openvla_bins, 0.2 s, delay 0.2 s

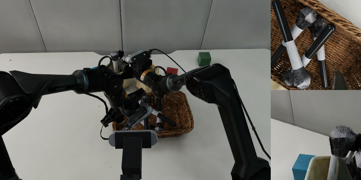R -44 -115 1026, -63 -46 62, 78 -42 47, 33. L -19 90 837, 24 52 82, -77 62 -17, 40. Camera 834, 0 -66 -75

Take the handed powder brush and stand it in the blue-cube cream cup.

138 129 111 126 130 126 85 128 128 128 128 128 128 101
